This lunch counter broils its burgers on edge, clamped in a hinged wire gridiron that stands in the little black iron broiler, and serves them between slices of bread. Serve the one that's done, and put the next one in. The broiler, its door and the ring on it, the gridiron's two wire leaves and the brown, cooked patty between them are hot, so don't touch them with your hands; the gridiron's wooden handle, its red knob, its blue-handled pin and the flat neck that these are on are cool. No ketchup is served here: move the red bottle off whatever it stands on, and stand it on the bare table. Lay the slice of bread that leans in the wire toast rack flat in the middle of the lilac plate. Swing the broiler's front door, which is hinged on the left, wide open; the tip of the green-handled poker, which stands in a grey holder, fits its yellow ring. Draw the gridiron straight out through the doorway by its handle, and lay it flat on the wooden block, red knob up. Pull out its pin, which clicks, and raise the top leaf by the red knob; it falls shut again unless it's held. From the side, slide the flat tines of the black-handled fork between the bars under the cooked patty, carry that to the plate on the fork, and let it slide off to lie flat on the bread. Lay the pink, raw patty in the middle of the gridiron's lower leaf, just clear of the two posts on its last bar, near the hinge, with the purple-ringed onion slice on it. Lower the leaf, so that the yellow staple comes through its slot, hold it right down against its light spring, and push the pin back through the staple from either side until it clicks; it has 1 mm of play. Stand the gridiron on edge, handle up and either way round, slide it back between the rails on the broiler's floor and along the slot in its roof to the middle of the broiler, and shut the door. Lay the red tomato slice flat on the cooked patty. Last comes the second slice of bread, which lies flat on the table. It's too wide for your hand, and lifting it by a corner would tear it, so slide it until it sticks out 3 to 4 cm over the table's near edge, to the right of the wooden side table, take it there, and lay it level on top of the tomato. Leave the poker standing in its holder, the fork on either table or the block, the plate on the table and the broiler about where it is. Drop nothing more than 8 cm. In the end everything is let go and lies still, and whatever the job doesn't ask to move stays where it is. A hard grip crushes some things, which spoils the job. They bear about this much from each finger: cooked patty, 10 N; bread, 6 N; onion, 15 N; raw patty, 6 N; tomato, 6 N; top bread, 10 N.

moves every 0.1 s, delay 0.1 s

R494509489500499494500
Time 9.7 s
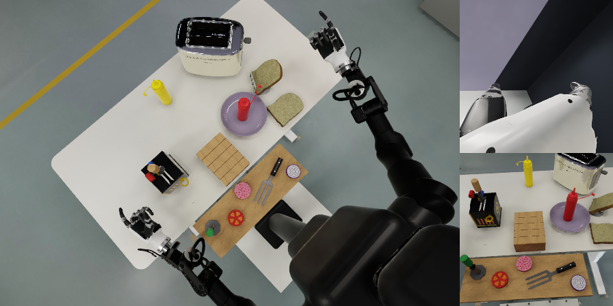C579 R573662389444424533496542591095e634689291 L421694239476432569410542510097e510699161

R487517477501499487500
R478530465501497480494
R471537458501496476494
R467541454503497475492
R464539451506497476494
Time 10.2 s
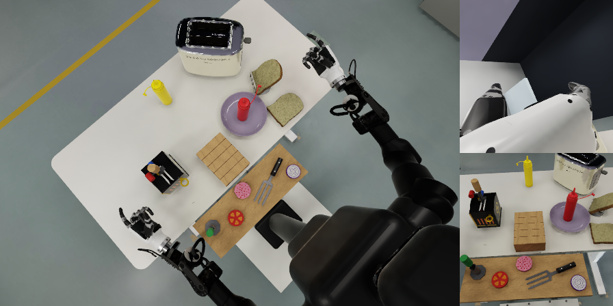C579 R563675374423444529506539592089e642690285 L421694239476432569410542510097e510699161

R465535446508500475494
R467532443509504474500
R463531444509502474500
R458532447508500474500e477517491
R455531455506497475500e465522489
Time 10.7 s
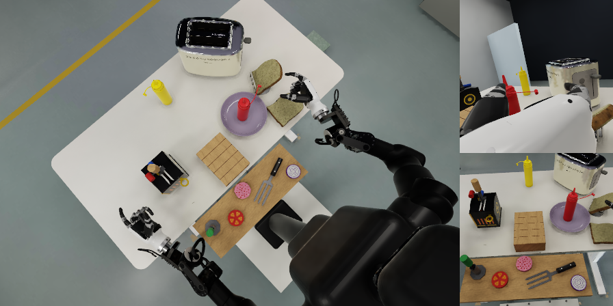C579 R548692350406479527523519596082e644691283 L421694239476432569410542510097e510699161

R451536458504496474500e459518496
R456530466503495479500
R466521478502496486500
R484517489497499494500e471518463
R494508494497500499500
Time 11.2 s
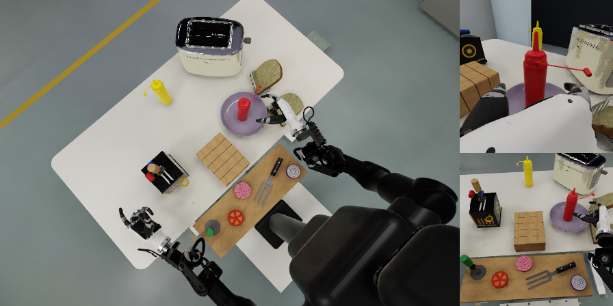C579 R528705333403516520520497598082e624703270 L421694239476432569410542510097e510699161

hold
hold
hold
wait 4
R492502502
R483503503
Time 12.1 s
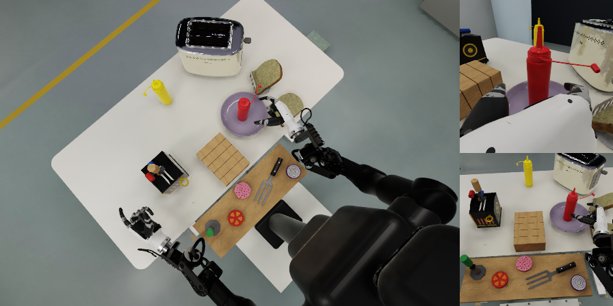C579 R526708332404518520520500598082e621704267 L421694239476432569410542510097e510699161

R479501503
R482500503
R485500503
R491499502
R492499501
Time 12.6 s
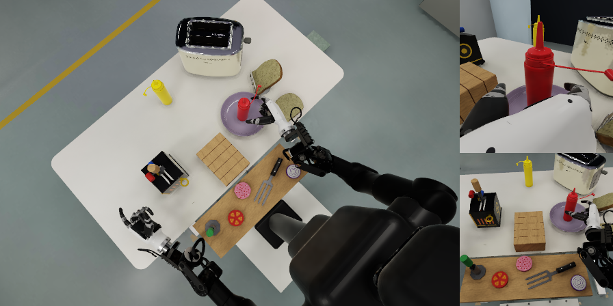C579 R519709333404518520520500598082e614704269 L421694239476432569410542510097e510699161

R492500501
R491499501
R492499502
R492499502
R493499501
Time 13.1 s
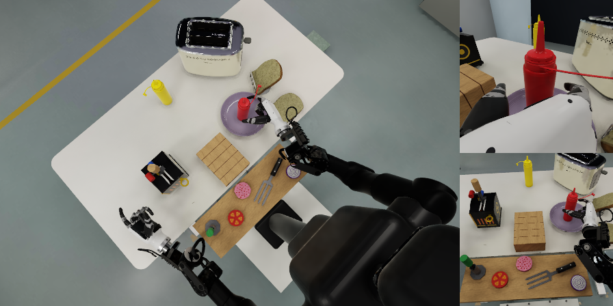C579 R515710334404518520520500598082e611703270 L421694239476432569410542510097e510699161

R495499500
R498498500
R499498500
hold
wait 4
R500499500500500501460
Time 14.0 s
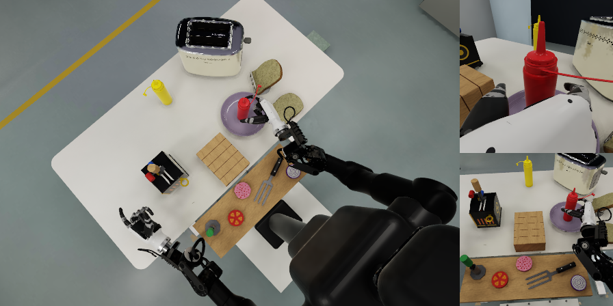C579 R513710334404518520520500598082e609703270 L421694239476432569410542510097e510699161

R500499500500500500460
R500500501500500500460
R500501500500500500461
R500501500500500500462
R501501501499500500462
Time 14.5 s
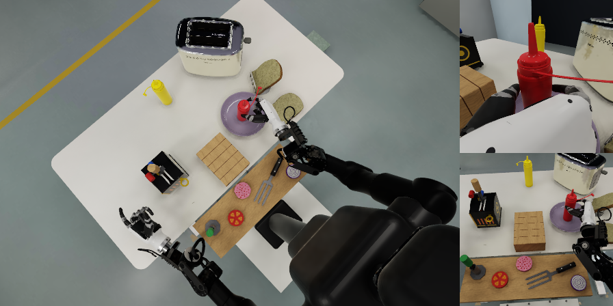C579 R513710334403517520520499598043e609703270 L421694239476432569410542510097e510699161

R501486501
R501472501
R517462512501495501490
R533465521499491501490
R547466536502490500490
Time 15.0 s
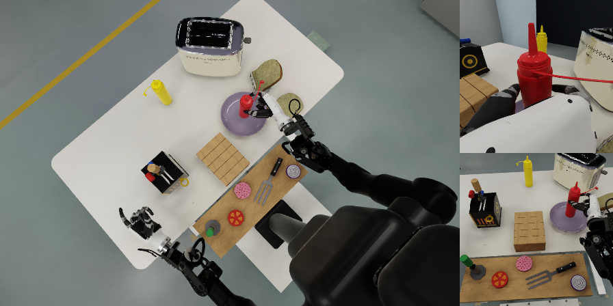C579 R517699337402517513514502599043e610702270 L421694239476432569410542510097e510699161

R550468540502489500490e547482538
R549469545502492499490e541477538
R546467548503496499490
R541468551502501499490
R538470554501505499490
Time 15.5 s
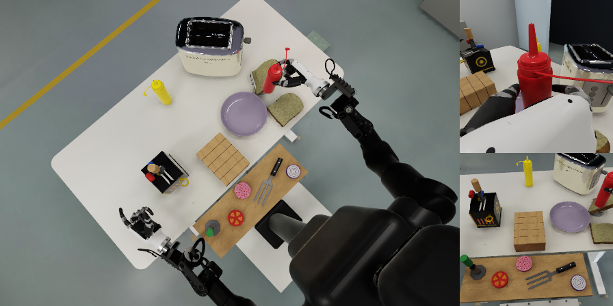C579 R540684358401517499499501600043e627694286 L421694239476432569410542510097e510699161

R540484552501507500490
R544498550501509500490
R541523545500511500490e513491504
R535537541500512500490e507497501
R523551536499515499490
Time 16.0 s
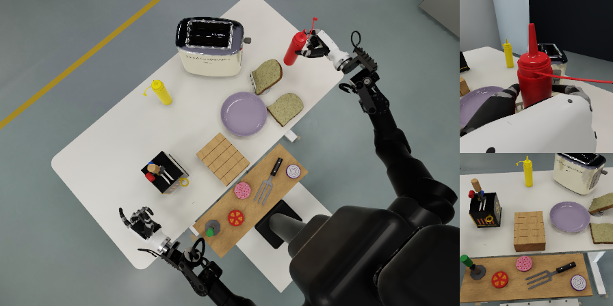C579 R560683383402516515515499599043e631686294 L421694239476432569410542510097e510699161

R510552533499517500490
R498545521498512501490
R495535514499508501490
R496525507500504500490
R497522501
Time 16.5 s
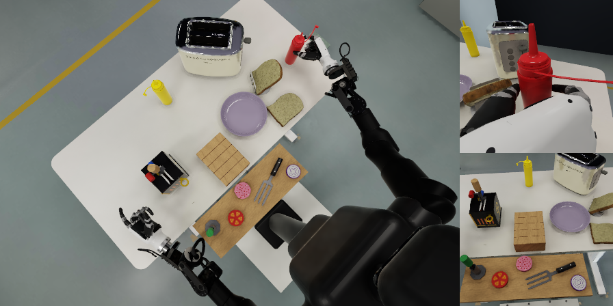C579 R565704396408517536536499593043e624688294 L421694239476432569410542510097e510699161

R499515500
R499512499
R499505500
hold
hold
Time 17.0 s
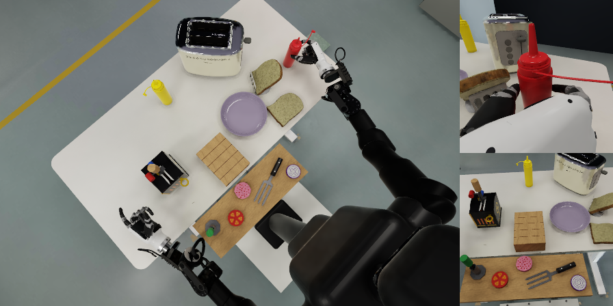C579 R564711397408517536537499593043e621689293 L421694239476432569410542510097e510699161

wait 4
R500501499499500500537
R500501499500500500537
R500501499500500500525
R500498500500500501506
R500499501
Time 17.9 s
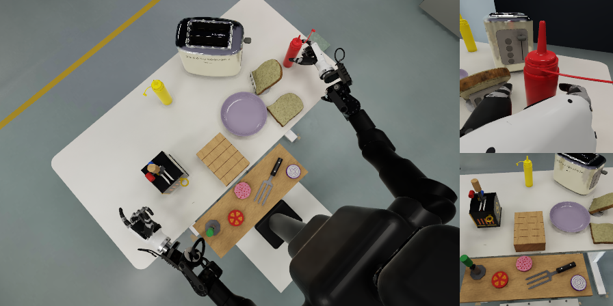C579 R564711396408517536537500593067e621689293 L421694239476432569410542510097e510699161

hold
hold
R512496495
R525493490
R536492482495500499500
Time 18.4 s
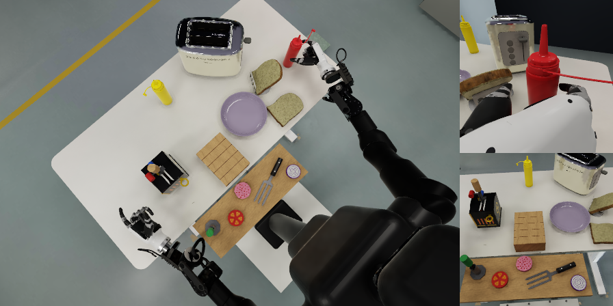C579 R566710395408516536536500593067e624689292 L421694239476432569410542510097e510699161

R538489476490499499500
R518481470482500499494
R499477466474501498494
R482467462473505497488
R483466462473510491490e534331560
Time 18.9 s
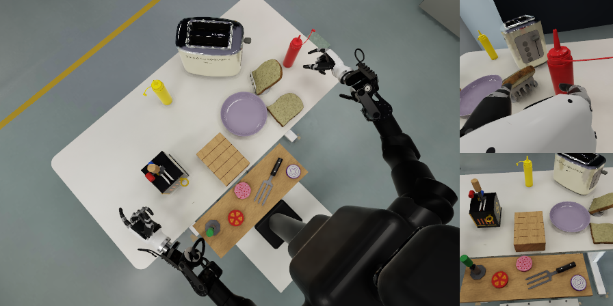C579 R572702381407524529535529589065e639684291 L421694239476432569410542510097e510699161

R499479461466517489486e505330546
R524490463457526488490e487334528
R540513475453538489494e473360518
R550528487451550491500e464389512
R543539498457560493500e432393505
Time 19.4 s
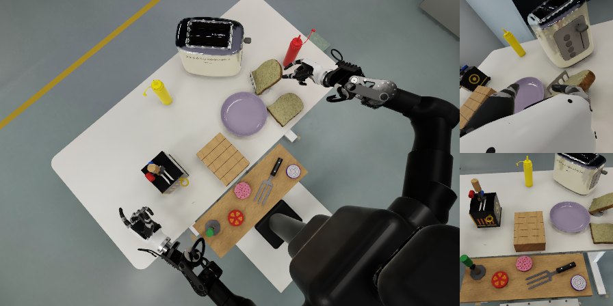C579 R550696364406532512527549583047e640652308 L421694239476432569410542510097e510699161

R526542506466564495500e401408498
R517535515476562494500e389423490
R514527527485561492500e384438483
R520510537495552491500e404449481
R521494543503542491500e425458480
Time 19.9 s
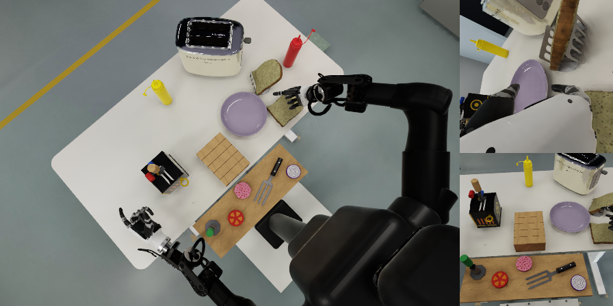C579 R547716352416546528554577534045e618633311 L421694239476432569410542510097e510699161

R518483541508531493500e447468482
R510479531509518496500e469480487
R501487514505504498500
R500497503
R500499502
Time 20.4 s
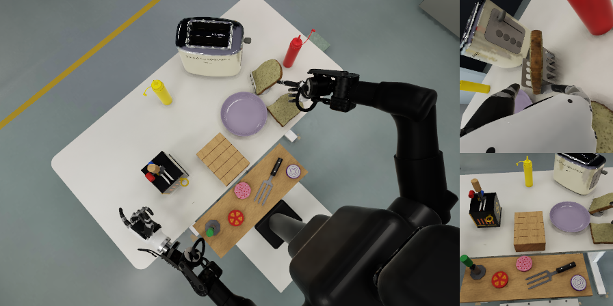C579 R552713362433550555568571518045e601624306 L421694239476432569410542510097e510699161

R499499501
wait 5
R494503505
R489507510
R488511509
R491510507e479510495
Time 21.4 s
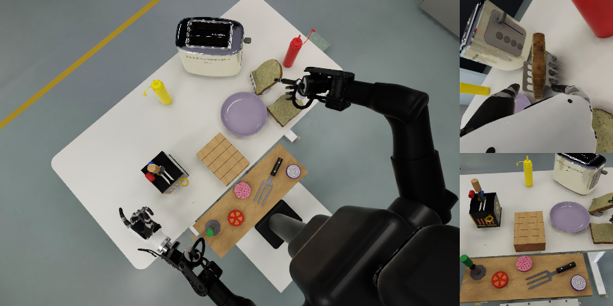C579 R549714365433549555567572518045e599626306 L421694239476432569410542510097e510699161

R493508506e480507494
R495504504
R495504503
R496505503
R496505503
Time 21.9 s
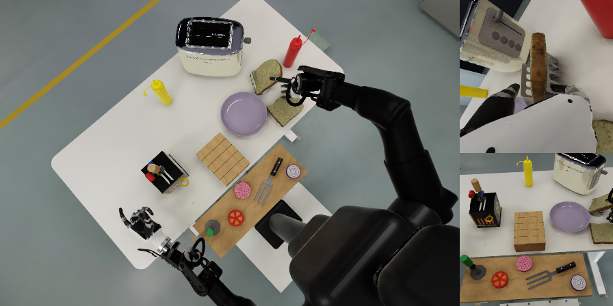C579 R545717368433549555567571518045e592630304 L421694239476432569410542510097e510699161

R496506503e487506495
R496506503e486506494
R496503502
R499502500
hold
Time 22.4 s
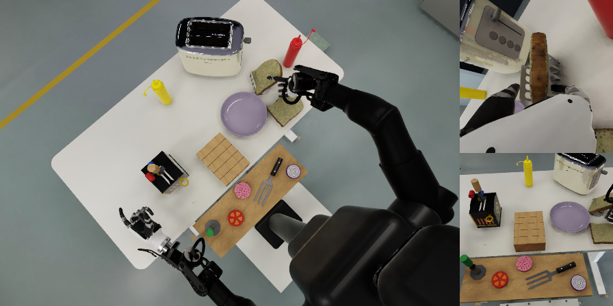C579 R543719370433549555568571519045e587633302 L421694239476432569410542510097e510699161

R501502500
R501502500
hold
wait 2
R500501499500500500471
R500500500500500500471
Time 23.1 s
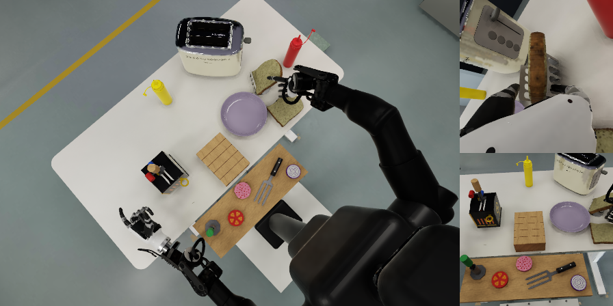C579 R543719370433549555568571518035e587633303 L421694239476432569410542510097e510699161

R500500500500500500492
hold
hold
hold
hold
R504486501
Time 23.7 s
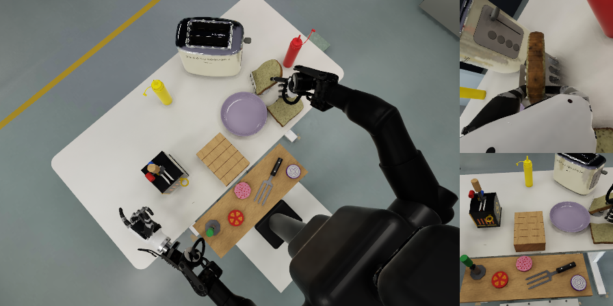C579 R543719370433550555568571518014e588632302 L421694239476432569410542510097e510699160

R508471502
R510455498499501503500 L508501496495504504493
R510448490498502506500 L516503492491507508493
R499462465495505516500 L526507486485512513489
R489480444492507524500 L533508484481515516492
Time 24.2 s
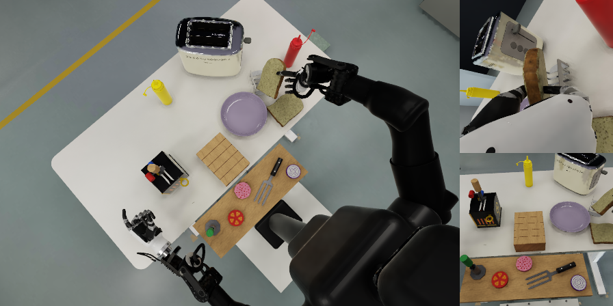C579 R546703366430546555563576515014e594619301 L425694238487437576407535513089e510697154

R482497433489505525500e532479498 L536509480479516518488
R478505436490504524500e521493501 L538509480479517518491
R483520441491507520500 L538510480478517518488
R489532446490510518500 L538509481478517519491
R493535458493509513500 L539508481479517519488
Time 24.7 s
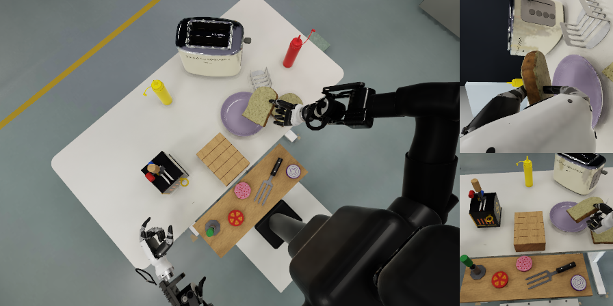C579 R537703338422524558528596498014e607612302 L442697229525468591406514530069e510687134

R494532469496508509500 L539509480479517518491
R496519482498504504500 L538508480478517518492
R500508492e503510505 L537507480478517518500
Re507505504 L537506482480517518500
L536506482480516517500
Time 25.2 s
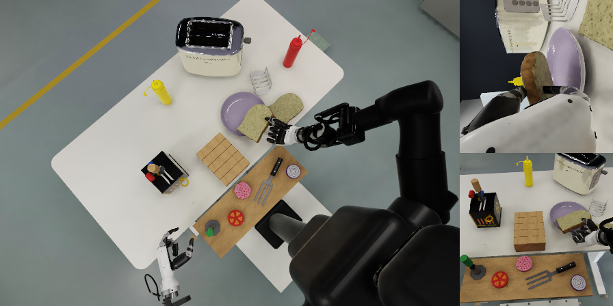C579 R534714325426517565513599489014e603622306 L464702219557523579419500559051e509665120

L529505485484513514500
L523505489487510510500
L513503494493505505500
L504500498
hold
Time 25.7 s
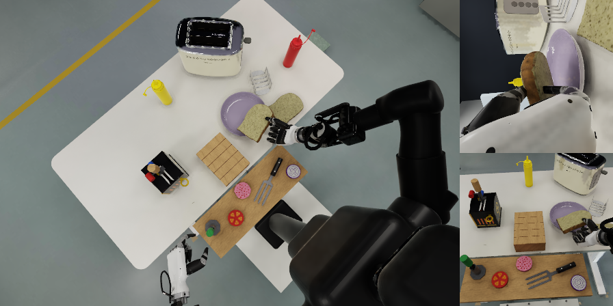C579 R534714325426517565513598489014e604623306 L475703213563550560431500572051e509650116

hold
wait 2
R499502510501495500500
R498504521501490500500
R501505530502490500500
R501504530503490500500
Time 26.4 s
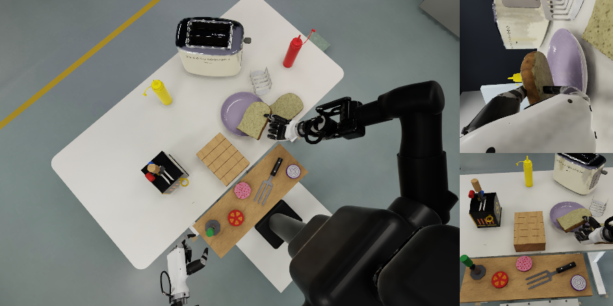C579 R533715328421517559514599491014e605623307 L475703213563550560431500572051e509650116

R500505529503490500500
R500505529502490501500
R500505529502490501500
R499505529503489500500
R498505527503489500500
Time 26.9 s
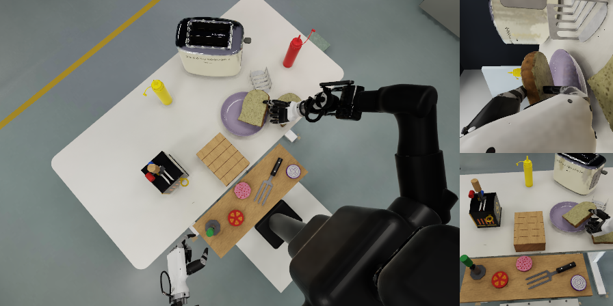C579 R533716343410513542514599498014e606628309 L475703213563550560431500572051e509650116

R499506526502490500500e497525504
R500509517502493500500e498522503
R500510510501497500500
R499508501500498499519
R499502500500499500519
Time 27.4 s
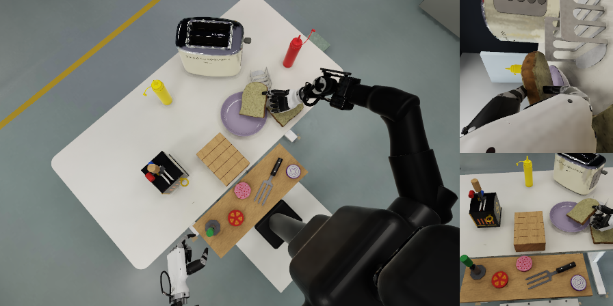C579 R532720353405512529514599504016e604638310 L475703213563550560431500572051e509650116

R499500499500500500510
hold
hold
hold
R500505500501500494500
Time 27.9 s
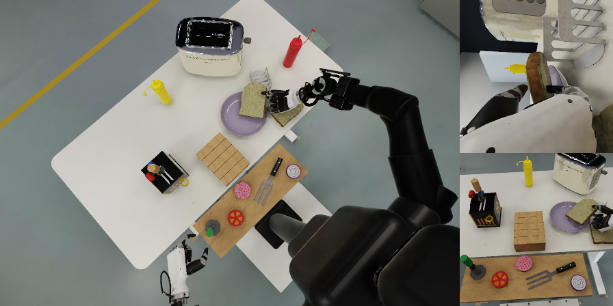C579 R532720353405512529514599504024e604639310 L475703213563550560431500572051e509650116

R501510501503500487500
R500511501504499484500
R500512501504499483500
R506508506503499487500
R512504511502499492500
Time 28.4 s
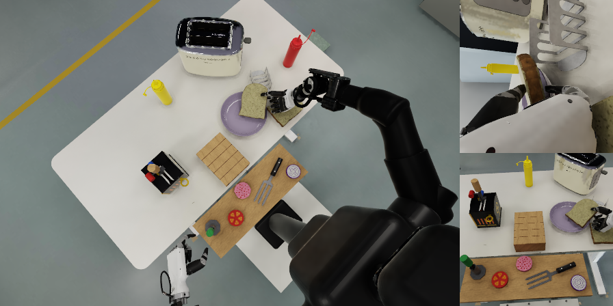C579 R533725354410532530536593509024e597637308 L475703213563550560431500572051e509650116

R520501517501500496500
R523500518
R516500513e512504504
R507500506e508502503
hold
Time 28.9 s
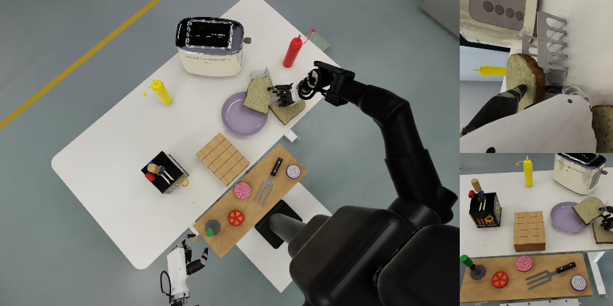C579 R540725360412537530541590510025e599639309 L475703213563550560431500572051e509650116

hold
hold
hold
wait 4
R500494499505496497505
R499487498510492495505
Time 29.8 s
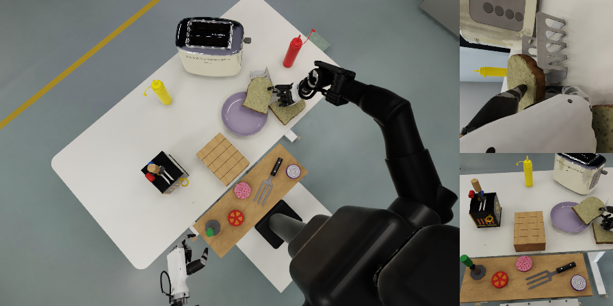C579 R541725360412537529542590512025e599638308 L475703213563550560431500572051e509650116

R497476497515487492507
R497471496519483489506
R494468495520481488508
R493469493520479487507
R492471492519477486508
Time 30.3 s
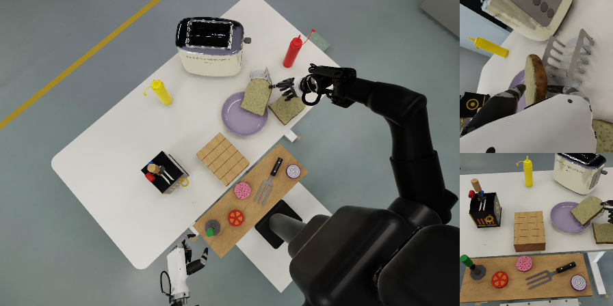C579 R541713359413546518549572550031e597624304 L475703213563550560431500572051e509650116

R492473492517476486507
R490477491515475486509e493482487
R489480491514474486507e493486488
R486484493511474487510
R484486496509473487509
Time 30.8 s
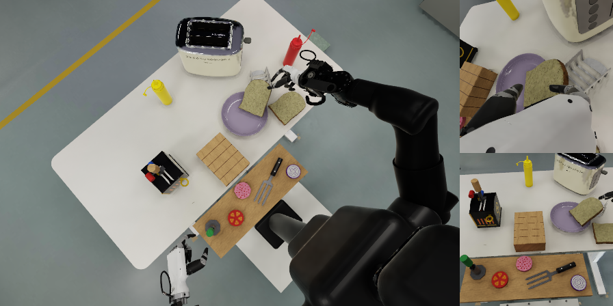C579 R537702356425566496531540586040e592615298 L475703213563550560431500572051e509650116

R481487509511474486512
R479489519514475485510
R488500530518478485511
R495509537520480485508
R507522534520480486505
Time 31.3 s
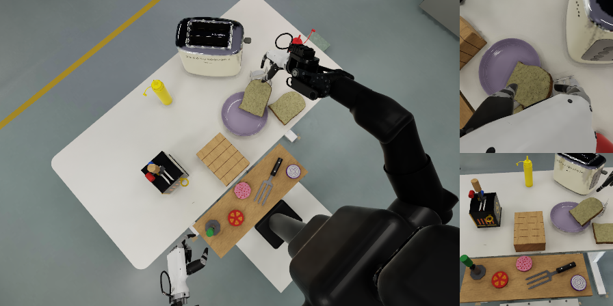C579 R530697364447584487499515599053e583619295 L475703213563550560431500572051e509650116

R513530529520478487500
R521537522518478488500
R522538518517478490500e509528513
R520534512512483491500e511525512
R518528509508488494500
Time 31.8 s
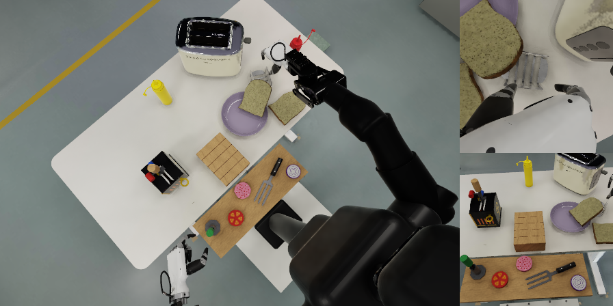C579 R536710379469595506459481589054e582634299 L475703213563550560431500572051e509650116

R508514505504493497500
R504506501
hold
hold
hold
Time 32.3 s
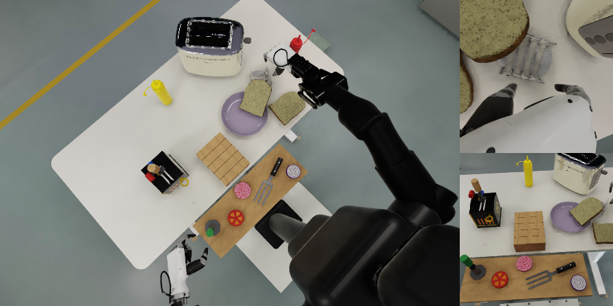C579 R540717382473596509449478583054e584639302 L475703213563550560431500572051e509650116

R497499497501496501507
R494498496503492502507
R493497494503487503511
R492496493504484504510
R493497494504485504511
R493498493503486504508
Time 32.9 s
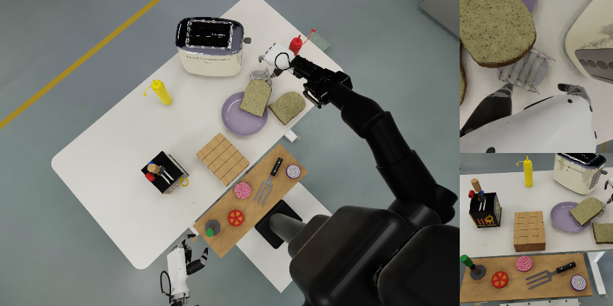C579 R536715379466594508434470569065e586640303 L475703213563550560431500572051e509650116

R492501491502491503506
R491506489501496501505
R490509487
R490508488
R492508490
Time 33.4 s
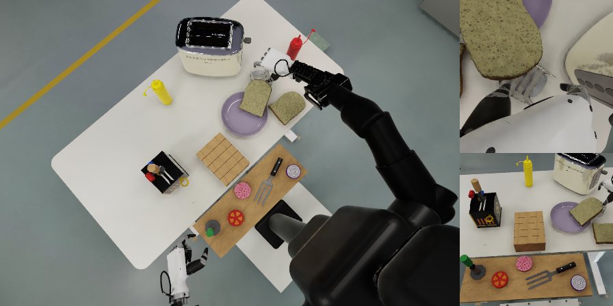C579 R531716374462592507428466560070e586641303 L475703213563550560431500572051e509650116

R492508490
R493509490
R493511490
R495507493
R496506493
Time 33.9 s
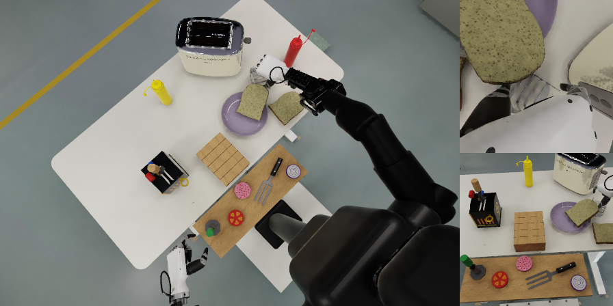C579 R528720370462592507428466560070e584643301 L475703213563550560431500572051e509650116

R495505494e501500501
R494506493e501501501
R498503497
R499503497
R497503495
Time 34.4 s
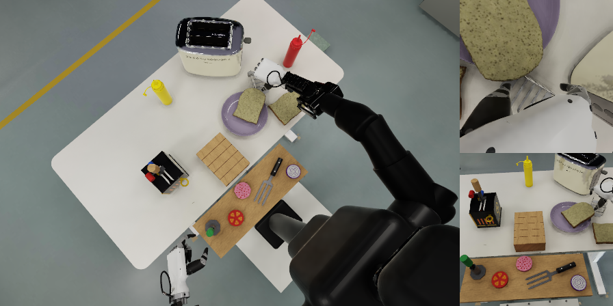C579 R526722368462592507427466560070e583643301 L475703213563550560431500572051e509650116

R495504493
R495503493
R497501496
R498500498
hold
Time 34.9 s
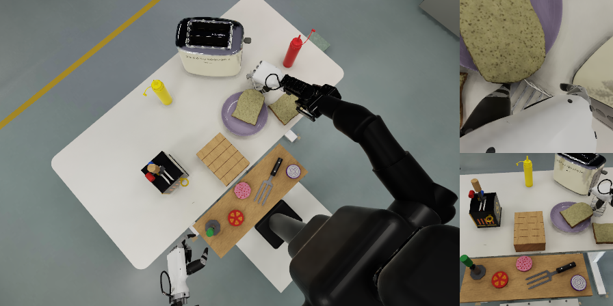C579 R525723366463592507427466560070e582643300 L475703213563550560431500572051e509650116

hold
R495501494
R491502489
R490505487
R490507488
R491509488
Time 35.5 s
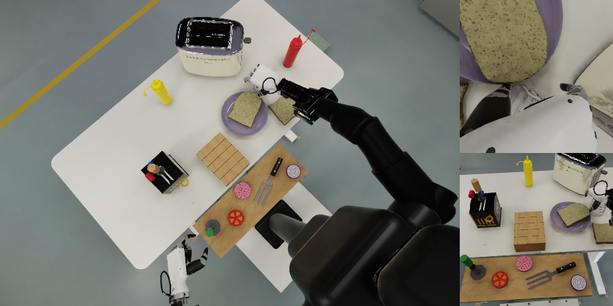C579 R522724363462592507428466560070e580643299 L475703213563550560431500572050e509650116

R492510488
R497502494
R501493500e508491506
R503482504e511483508
R505475507
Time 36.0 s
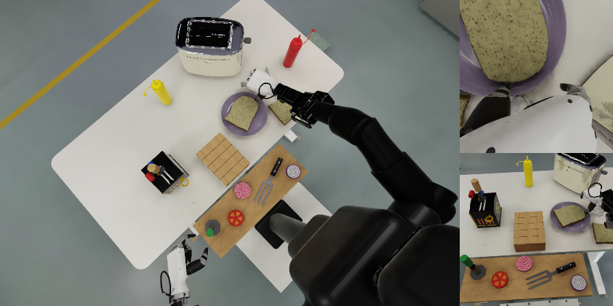C579 R520724359463593506427467559070e580642299 L475703213563550560431500572050e509650116

R504474506
R502476504
R502487502
R501496501
hold
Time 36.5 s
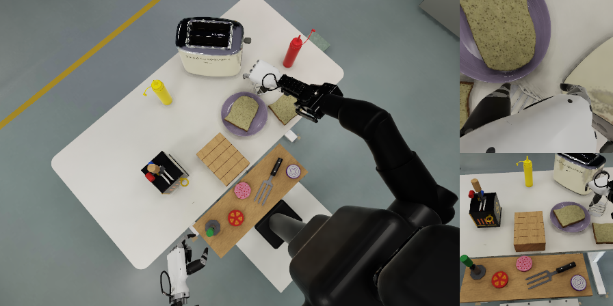C579 R521715361462592507428466560070e582634299 L475703213563550560431500572050e509650116

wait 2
L506505505
L511509511
L514509513
L511507512
L509506509
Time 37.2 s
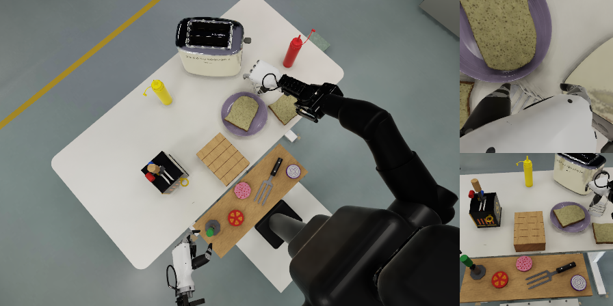C579 R521715361462592507428466560070e582634299 L479707217562550560431500572050e509653117

L505503506
L505502505
L505503505
L505503505
L505503505
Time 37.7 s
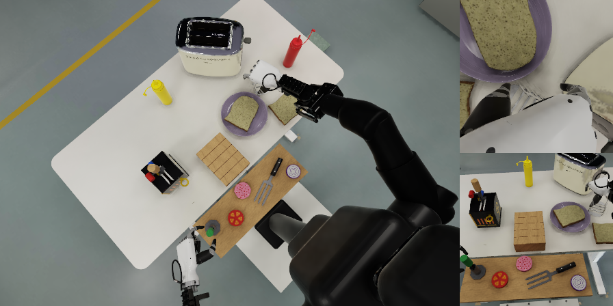C579 R521715361462592507428466560070e582634299 L481709219563550560431500572050e509656117

L505503506
L505503505
L503501503
L501500502
hold
